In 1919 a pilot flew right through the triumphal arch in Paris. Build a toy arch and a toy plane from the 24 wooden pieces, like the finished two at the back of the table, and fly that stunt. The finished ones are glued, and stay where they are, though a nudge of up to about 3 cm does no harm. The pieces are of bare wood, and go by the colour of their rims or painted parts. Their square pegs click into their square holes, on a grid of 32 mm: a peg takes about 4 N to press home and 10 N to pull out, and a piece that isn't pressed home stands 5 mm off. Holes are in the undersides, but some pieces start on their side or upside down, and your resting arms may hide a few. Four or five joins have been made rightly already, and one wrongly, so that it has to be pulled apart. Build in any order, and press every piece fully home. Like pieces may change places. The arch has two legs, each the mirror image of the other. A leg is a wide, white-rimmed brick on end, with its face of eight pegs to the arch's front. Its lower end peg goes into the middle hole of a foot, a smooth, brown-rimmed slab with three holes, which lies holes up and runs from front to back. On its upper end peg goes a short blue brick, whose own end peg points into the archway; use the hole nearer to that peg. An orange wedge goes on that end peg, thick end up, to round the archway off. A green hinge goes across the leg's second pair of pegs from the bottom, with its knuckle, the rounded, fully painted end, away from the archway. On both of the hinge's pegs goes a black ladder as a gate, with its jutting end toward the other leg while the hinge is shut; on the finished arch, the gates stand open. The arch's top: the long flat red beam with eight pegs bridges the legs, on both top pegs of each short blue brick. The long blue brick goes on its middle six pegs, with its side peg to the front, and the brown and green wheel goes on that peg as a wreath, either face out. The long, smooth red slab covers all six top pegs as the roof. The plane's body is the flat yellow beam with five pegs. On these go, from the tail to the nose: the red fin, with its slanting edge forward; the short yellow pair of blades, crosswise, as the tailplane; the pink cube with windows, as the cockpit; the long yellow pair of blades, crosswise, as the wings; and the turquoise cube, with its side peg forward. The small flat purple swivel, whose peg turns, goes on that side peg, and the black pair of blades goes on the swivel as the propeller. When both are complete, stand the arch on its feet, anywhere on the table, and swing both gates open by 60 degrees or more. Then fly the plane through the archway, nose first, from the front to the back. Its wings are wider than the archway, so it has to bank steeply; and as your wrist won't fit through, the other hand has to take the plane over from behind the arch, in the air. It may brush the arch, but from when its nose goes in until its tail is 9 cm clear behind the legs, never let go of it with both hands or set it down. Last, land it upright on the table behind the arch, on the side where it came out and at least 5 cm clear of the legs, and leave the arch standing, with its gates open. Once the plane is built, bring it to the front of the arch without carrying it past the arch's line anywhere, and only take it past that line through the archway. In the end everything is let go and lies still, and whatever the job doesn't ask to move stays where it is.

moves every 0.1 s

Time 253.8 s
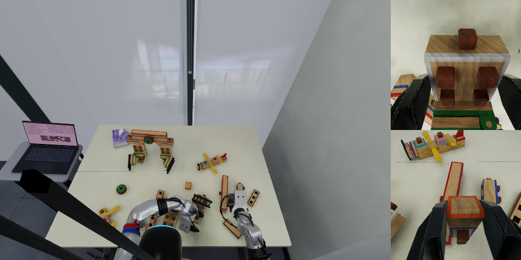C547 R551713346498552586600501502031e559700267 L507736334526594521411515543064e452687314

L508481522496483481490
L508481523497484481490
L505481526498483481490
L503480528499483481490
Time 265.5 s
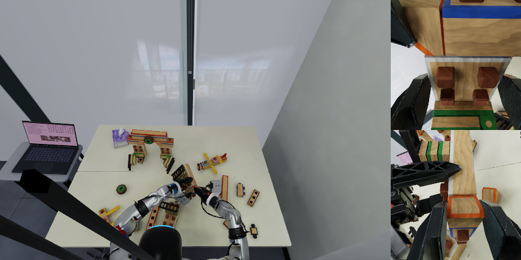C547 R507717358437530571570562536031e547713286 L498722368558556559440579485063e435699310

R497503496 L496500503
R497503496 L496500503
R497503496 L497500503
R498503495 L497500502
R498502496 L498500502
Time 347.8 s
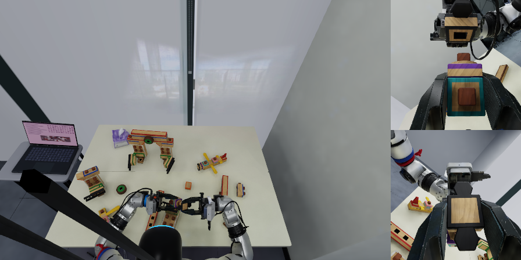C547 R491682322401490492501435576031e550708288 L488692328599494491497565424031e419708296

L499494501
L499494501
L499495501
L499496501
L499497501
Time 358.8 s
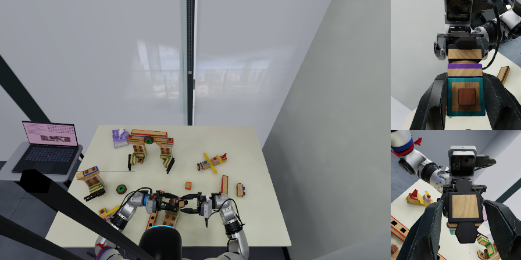C547 R489686326401492492500434575041e547710291 L488690328599493491497566425031e419707296

R510496497
R508495497
R507496497
R509496497
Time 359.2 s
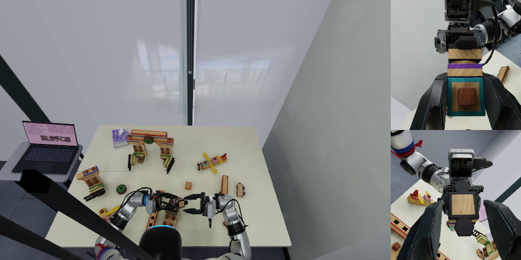C547 R492685325401492493500434575041e549709289 L488690328599493491497566425031e419707296

R508496496
R509496496
R507497497
R504497498e506493498
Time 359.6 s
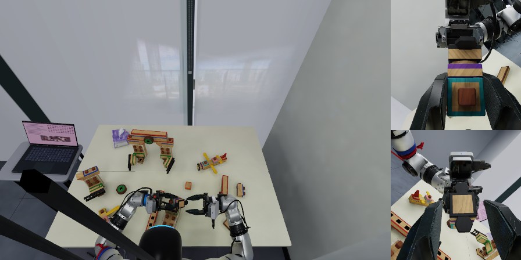C547 R495684324401492492500434575041e550708288 L488690328599493491497566425031e419707296

R502498499e505493499
hold
hold
hold
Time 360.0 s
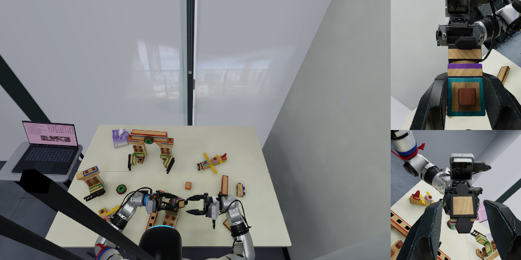C547 R495684324401492492499433574041e551707288 L488690328599493491497566425031e419707296

hold
hold
hold
hold
R505493505497505503500
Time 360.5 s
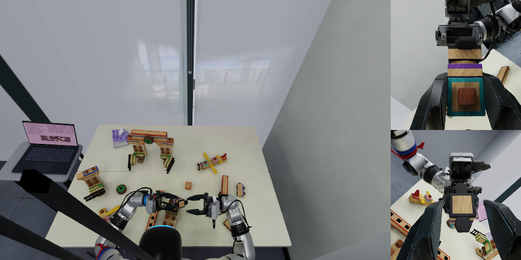C547 R495684324401492492500433575041e551707288 L488690328599493491497566425031e419707296

R511485511493509507500
R517481515490514509500
R520481517489516509500
R522485518488517507500 L499486503498498498490
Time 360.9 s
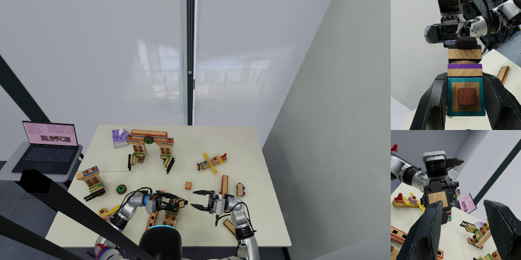C547 R502679330402483512519444581041e554705284 L488690329599493491498566425031e418707296

R523487518488517507500 L497473507496495497490
R522492517488516505500 L495460511492492494490
R521495515489515504500 L493457512490490492490
R516497512492512502500 L494465510490492492490
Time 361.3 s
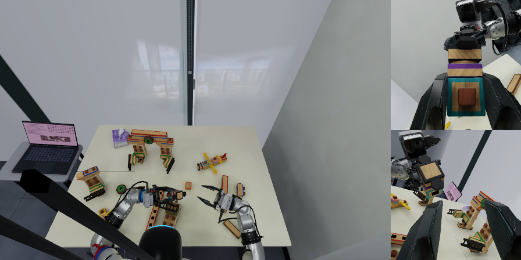C547 R509677337407482533538458583041e557702279 L486679333599488502509559420031e416702297

R518499512491513502500 L493467512488491492490
R521502514489515501500 L491467515486489491490
R525505515487517501500 L488470518484487491490
R526506515487518500500 L487475518483487491490
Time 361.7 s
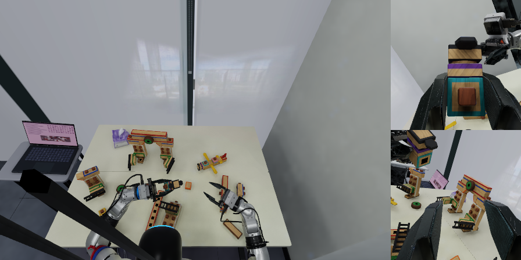C547 R517680342416487552554471579041e559699274 L483669338596480518525544414031e413698296

R527508514487518499500 L486481518482487492490
R527510513487518498500 L485485517481487493490
R528512511488518498500 L485491517481487494490
R528513510488518498500 L484495517481487495490
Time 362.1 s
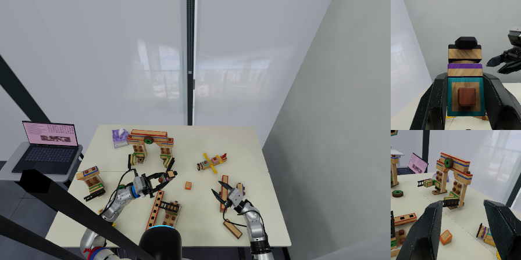C547 R526684346427497569568481571041e561696270 L478665344591479536540525412031e411695294

R529513508488518497500 L484500516482487496490
R530514507487518496500 L483504515482487496490
R531515505487518496500 L482508514482486497490
R531516504487518496500 L481512514481486498490
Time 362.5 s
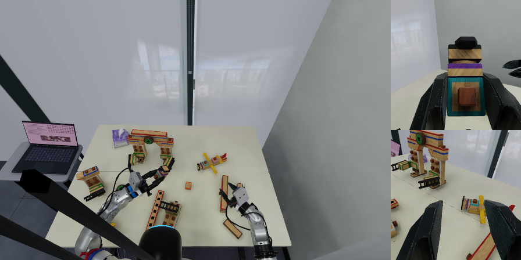C547 R536691348444513582582489557041e562692266 L472667349583485554555505417031e408693291

R531516501488518495500 L480516512481486499490
R532517500488518495500 L479518511481487500490
R532516497488518495500 L477521509481486501490
R532516496487518494500 L476522508481486501490e496499493
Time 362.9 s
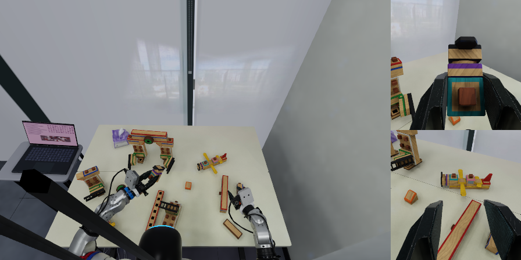C547 R549699348467531589593493537041e562689262 L464675354571502571570486430031e406690288

R532516493487518494500 L474525506481486502490e497502492
R532516492488518494500 L474525504482486502490
R533516489488519496500 L469526505484484504490
R532515487488519496500 L466526505486483506490
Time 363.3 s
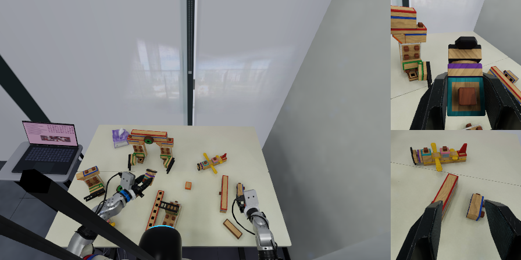C547 R560705344488547588598493517041e562687261 L454685355557521579582477447031e404690285

R521508491492513497500 L477516504491489504490
R518507491494513499500 L475514505493488505490e499503497
R519508489494515501500 L469516506494486506490e500505497
R516507490495513501500 L472513505495488505490
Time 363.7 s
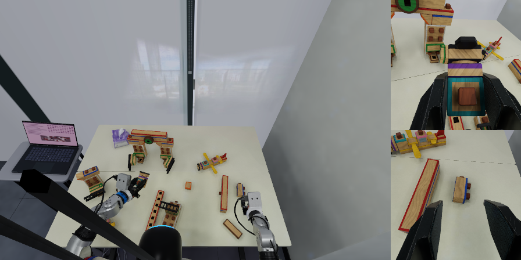C547 R565708342501553585600493503041e562687260 L447690356545531583589477460031e404690283

R513511491497512505500 L469512505495487506490
R510514493500513508500 L464513505495484507490
R508513494500512507500 L469513504495486506490
R504506497500506503500 L468513502495486506490e500506498
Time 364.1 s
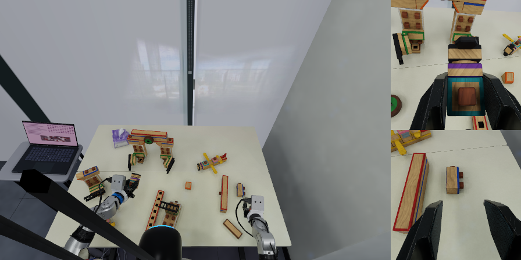C547 R569713339510556582599501488041e562690258 L436696357528541587596483477031e403689280

R502501499 L465513501494485506490e500507499
R502499500 L467512500495487505490
R502499500 L465512499495486506490
R503499499 L462514498494484506490
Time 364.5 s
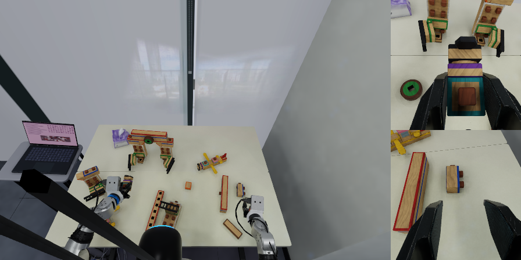C547 R569714339510557582599501488041e562690258 L427701357515547587599486490031e403691280

R502498499 L466512498494486505490
R503498500 L466513496494486504490e501507499
R502499500 L464516494493485503490e501510499
L467515494494486503490
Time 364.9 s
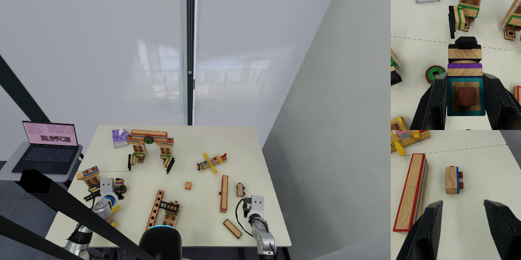C547 R569713339510556582599501487041e561690258 L415707355497556583599492510031e403693278

L465514492494485504490
L465518491493484502490
L469516492494485501490
L470517491494485500490e503513501
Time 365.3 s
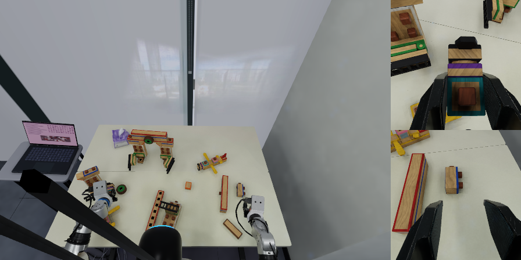C547 R569713339510556582599501487041e561690258 L404713352481562576596496527031e403694277

L470522488493484498490e504517501
L473522488493486499490
L471522488493486500490
L475525489494486498490
